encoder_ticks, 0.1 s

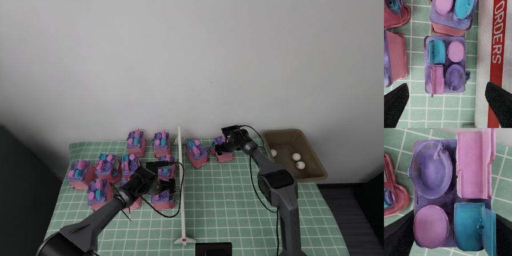R joints 16 129 -105 0 49 0, 514 -164 70, 33 9 -94, 25 -97 0, 76. L joints -31 85 -58 5 52 -36, 280 152 149, 27 -3 -96, 4 -100 4, 99. Camera -66 22 919, 66 -2 -75, -3 -100 -1
2225,3519,853,2052,2609,2045,76,1700,3009,1385,2106,2643,1643,99

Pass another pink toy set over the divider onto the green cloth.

2225,3519,853,2052,2608,2045,100,1702,3019,1386,2097,2645,1649,100
